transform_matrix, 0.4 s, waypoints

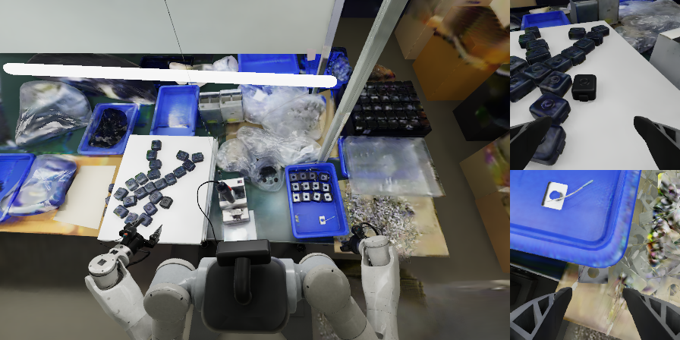R 163 -447 59, 34 7 -94, 23 -97 1, 51. L 256 405 183, 77 -32 -56, -39 -92 -1, 82. Camera -21 -28 1197, 45 -1 -89, -5 -100 -1
right matrix: 0.911 0.230 0.341 0.163 0.219 -0.973 0.073 -0.447 0.349 0.008 -0.937 0.059; gripper: 0.051
left matrix: 0.512 -0.385 0.768 0.256 -0.221 -0.923 -0.316 0.405 0.830 -0.008 -0.557 0.183; gripper: 0.082

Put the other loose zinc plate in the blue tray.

right matrix: 0.923 0.187 0.336 0.159 0.175 -0.982 0.067 -0.445 0.342 -0.003 -0.940 0.052; gripper: 0.052
